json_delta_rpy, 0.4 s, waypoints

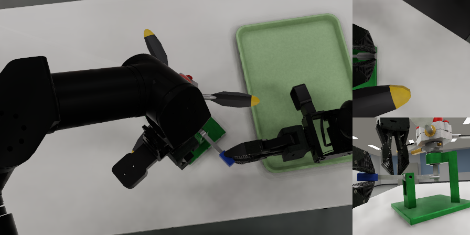R 349 -80 82, -9 99 -4, -7 -4 -100, 14. L 361 37 87, -1 0 -100, 81 59 -1, 13. Camera 151 55 1082, 28 -3 -96, -10 -99 0

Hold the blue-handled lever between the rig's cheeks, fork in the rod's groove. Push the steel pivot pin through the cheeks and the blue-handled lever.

{"right": {"position": {"x": 3.3, "y": 2.5, "z": 0.6}, "rotation": {"roll": 0.1, "pitch": 0.0, "yaw": -0.1}, "grip": 0.00}, "left": {"position": {"x": 4.6, "y": -4.3, "z": 0.2}, "rotation": {"roll": 0.0, "pitch": -0.4, "yaw": -0.5}, "grip": 0.00}}
